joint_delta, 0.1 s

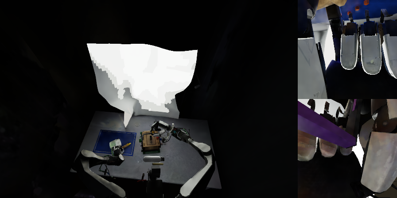R joints -37 -77 93 -31 60 45, 430 -28 220, -51 73 45, -83 -55 -6, 23, tips 43 97 69, 47 47 75, 26 76 6, 41 75 -7, 54 72 -21. L joints 54 -59 47 97 70 -80, 384 251 14, 33 -55 -77, 86 51 0, 17, tips 45 -92 66, 44 -48 68, 25 -71 7, 30 -78 -18, 50 -69 -22. Camera -42 23 1209, 64 -3 -77, -3 -100 1

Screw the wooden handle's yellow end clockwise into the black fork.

R507501487499483490477i500500500 L500500500500500500483t500500500i500500500r500500500
